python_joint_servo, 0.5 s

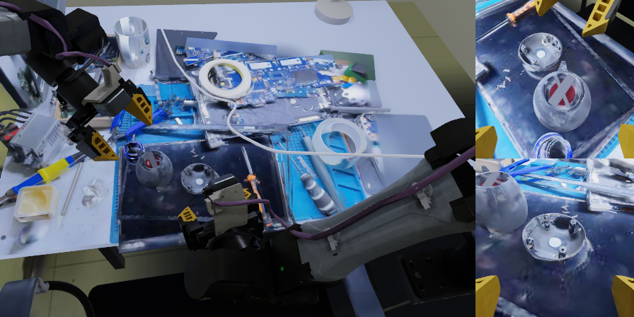R joints 87 122 61 8 62 49, 169 -57 37, 89 23 -38, 26 -97 2, 76. L joints -38 143 123 -73 54 93, 293 73 85, -51 -62 -59, -77 64 0, 82. Camera -77 -12 572, 52 -16 -84, -17 -98 9
right.servo_j([1.519, 2.131, 1.057, 0.141, 1.076, 0.848])
right.gripper.move(0.076)
left.servo_j([-0.660, 2.498, 2.152, -1.269, 0.942, 1.629])
left.gripper.move(0.082)

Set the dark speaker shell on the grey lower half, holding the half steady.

right.servo_j([1.519, 2.131, 1.055, 0.141, 1.076, 0.848])
left.servo_j([-0.659, 2.507, 2.171, -1.307, 0.949, 1.637])
